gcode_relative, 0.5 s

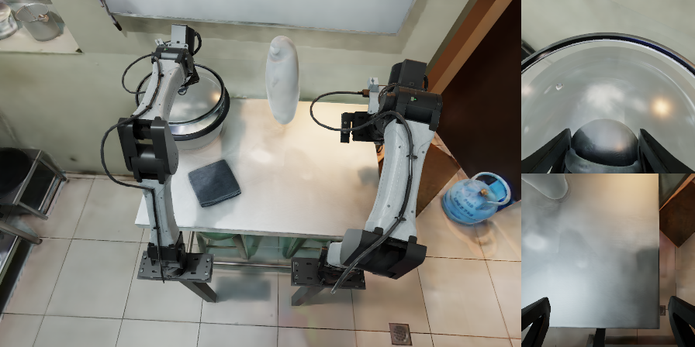R 277 -263 307, 46 1 -89, 0 -100 -1, 98. L 531 266 216, 54 36 -76, 53 -85 -3, 55. Camera -169 -19 877, 49 1 -87, 4 -100 2

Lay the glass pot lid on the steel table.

T2 G91 G1 X0.5 Y-0.2 Z0.5 A0.2 B0.0 C-0.1 S13.8
